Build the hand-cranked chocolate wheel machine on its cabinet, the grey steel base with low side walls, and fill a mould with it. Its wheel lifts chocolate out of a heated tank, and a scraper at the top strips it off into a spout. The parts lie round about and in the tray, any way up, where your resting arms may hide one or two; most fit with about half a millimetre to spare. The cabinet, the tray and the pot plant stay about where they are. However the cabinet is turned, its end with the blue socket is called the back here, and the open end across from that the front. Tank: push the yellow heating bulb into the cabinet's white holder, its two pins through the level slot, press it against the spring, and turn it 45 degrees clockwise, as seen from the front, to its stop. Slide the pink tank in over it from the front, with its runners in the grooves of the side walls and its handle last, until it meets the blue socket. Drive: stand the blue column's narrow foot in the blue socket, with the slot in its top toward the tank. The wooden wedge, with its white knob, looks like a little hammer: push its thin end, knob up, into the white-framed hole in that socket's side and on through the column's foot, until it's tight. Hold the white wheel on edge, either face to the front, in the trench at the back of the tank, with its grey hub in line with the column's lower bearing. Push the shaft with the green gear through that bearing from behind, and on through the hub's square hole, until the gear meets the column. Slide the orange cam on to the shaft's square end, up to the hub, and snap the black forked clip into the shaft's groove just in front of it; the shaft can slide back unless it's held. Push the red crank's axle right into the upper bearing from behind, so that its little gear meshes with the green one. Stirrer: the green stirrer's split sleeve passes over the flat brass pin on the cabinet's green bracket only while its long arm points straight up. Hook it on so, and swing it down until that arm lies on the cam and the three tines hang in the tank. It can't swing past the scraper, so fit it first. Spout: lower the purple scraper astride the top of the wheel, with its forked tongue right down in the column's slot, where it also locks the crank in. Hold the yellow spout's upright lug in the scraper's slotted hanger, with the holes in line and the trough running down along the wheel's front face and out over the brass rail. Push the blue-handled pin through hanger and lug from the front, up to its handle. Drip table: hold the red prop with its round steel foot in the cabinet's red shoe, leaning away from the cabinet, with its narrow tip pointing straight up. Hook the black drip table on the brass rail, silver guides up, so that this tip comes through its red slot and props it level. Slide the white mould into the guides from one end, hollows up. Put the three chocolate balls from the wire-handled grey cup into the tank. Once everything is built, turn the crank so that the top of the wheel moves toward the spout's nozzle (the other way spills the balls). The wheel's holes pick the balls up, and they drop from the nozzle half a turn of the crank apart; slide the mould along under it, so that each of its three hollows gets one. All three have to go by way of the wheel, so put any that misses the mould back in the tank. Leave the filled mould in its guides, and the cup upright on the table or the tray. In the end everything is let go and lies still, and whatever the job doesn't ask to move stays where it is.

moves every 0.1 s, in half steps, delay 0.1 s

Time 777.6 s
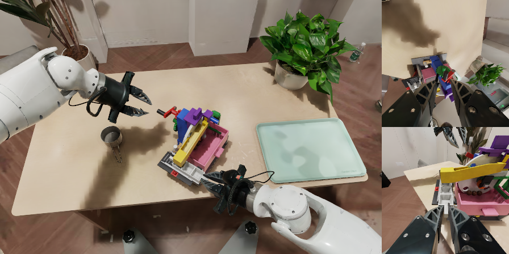C557 R511676318427551546554501584008e617628239 L470652364567573515535451580024e409583281

L507506508504510502500
L508510504504512502500
L510512503504514504500
L510510503504514504500
L506506502502508502500
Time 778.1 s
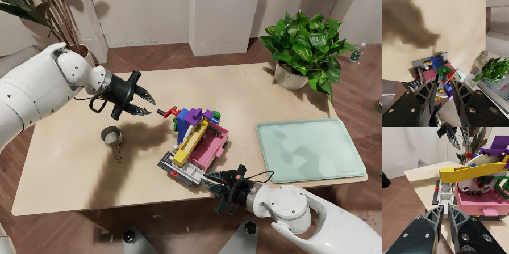C557 R511676318427551546554501584008e617628239 L472654365566574510545450574024e414584285

hold
hold
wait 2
L510512503
L518520503
L518520501
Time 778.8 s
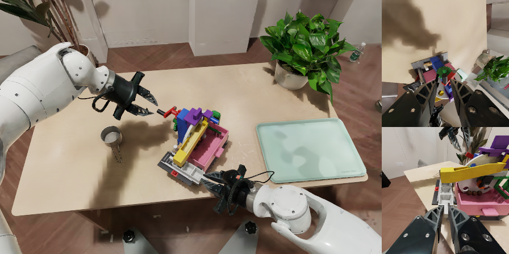C557 R511676318427551546554501584008e617628239 L474656366566575509547449572024e416585287

L512516503
L506512502
L506510502
L506512502
L508514500
